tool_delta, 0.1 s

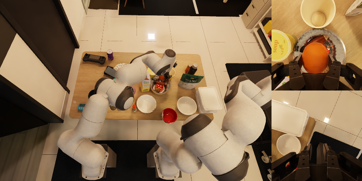R 623 892 340, 1 100 1, 37 0 -93, 26. L 240 1084 683, 3 99 10, 72 5 -69, 50. Camera 1257, 2 89 45, 100 -2 0

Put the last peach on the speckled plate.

R500500500500500500501 L499467495500499489460
